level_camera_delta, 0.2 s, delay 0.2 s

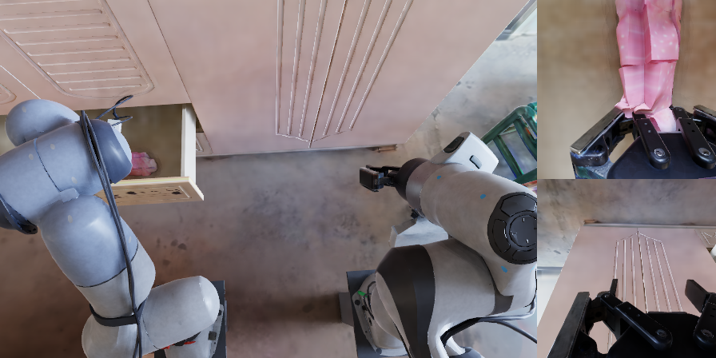R 234 639 232, -4 86 50, -100 0 -8, 88. L -536 1085 406, 3 100 -1, 5 -2 -100, 30. Camera 1445, -1 95 31, 100 1 0

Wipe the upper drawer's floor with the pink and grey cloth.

R500500500500500500501 L560496499501496503471
